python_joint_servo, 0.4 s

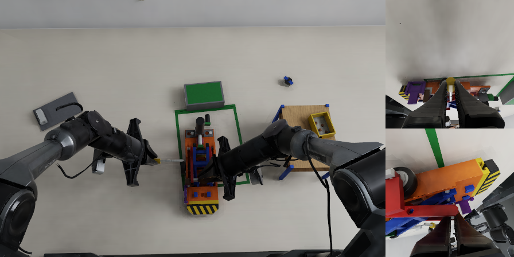R joints 23 109 -46 70 52 64, 216 -31 67, -19 72 -67, -96 0 27, 6. L joints -18 105 -50 -47 43 -74, 267 102 67, -1 -49 -87, 100 1 -1, 12. Camera 3 3 850, 41 -1 -91, -2 -100 0
right.servo_j([0.406, 1.904, -0.807, 1.230, 0.906, 1.117])
right.gripper.move(0.006)
left.servo_j([-0.308, 1.832, -0.869, -0.814, 0.752, -1.291])
left.gripper.move(0.012)

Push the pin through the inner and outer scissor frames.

right.gripper.move(0.000)
left.servo_j([-0.350, 1.809, -0.824, -0.882, 0.701, -1.262])
left.gripper.move(0.000)
